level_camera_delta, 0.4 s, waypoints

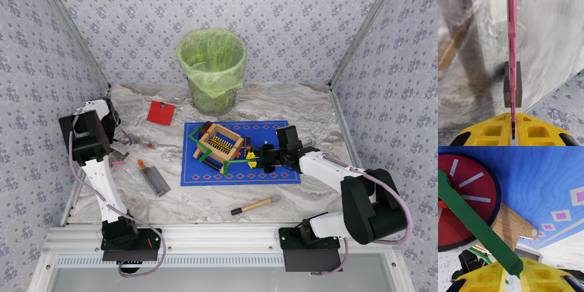R 115 767 380, -70 67 24, 7 40 -91, 10. L -487 825 409, -32 74 -59, 2 -61 -79, 2. Camera 853, -1 87 50, 100 1 0

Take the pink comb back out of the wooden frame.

R500500500500500500490 L500499498498501500498
